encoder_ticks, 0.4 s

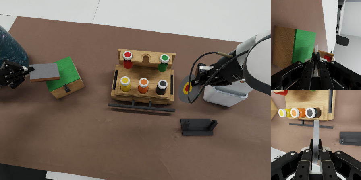R joints -14 -17 29 -124 35 115 2, 465 -146 278, 5 43 -90, 2 -90 -43, 10. L joints -5 -13 32 -148 -80 123 36, 496 483 169, 66 -63 -42, 36 -22 91, 7. Camera 181 24 777, 42 4 -91, 13 -99 1
1891,1850,2382,636,2452,3361,2072,10,1991,1902,2409,360,1140,3449,2460,7

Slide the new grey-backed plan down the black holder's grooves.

1891,1850,2382,636,2452,3361,2072,0,1997,1822,2279,433,1435,3338,1804,0
